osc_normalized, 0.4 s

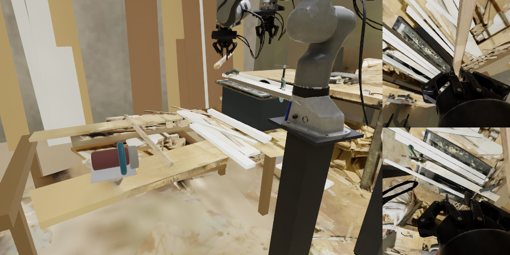R 671 29 655, -1 0 -100, 86 50 -1, 50. L 622 326 580, 28 -19 -94, 56 83 0, 20. Camera -658 980 723, 88 -31 -37, -33 -94 0

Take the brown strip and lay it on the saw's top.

[0.001, 0.000, -0.001, 0.000, 0.000, 0.000, -0.14, -0.081, -0.640, 0.111, 0.002, 0.003, -0.436, 1.00]
